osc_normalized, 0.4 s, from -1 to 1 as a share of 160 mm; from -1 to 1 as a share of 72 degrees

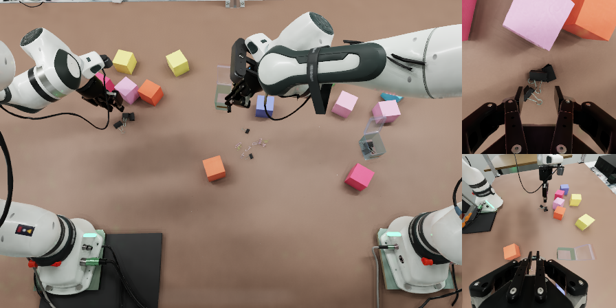R 382 28 220, -6 58 -81, 99 -4 -10, 14. L 442 430 70, -6 -27 -96, -17 -94 28, 45. Camera -95 17 1036, 35 1 -94, 0 -100 -1

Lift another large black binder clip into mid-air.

[-0.106, -0.731, -0.155, -0.219, 0.132, -0.225, 1.00, -0.010, -0.031, -0.108, 0.000, 0.000, 0.000, -0.01]
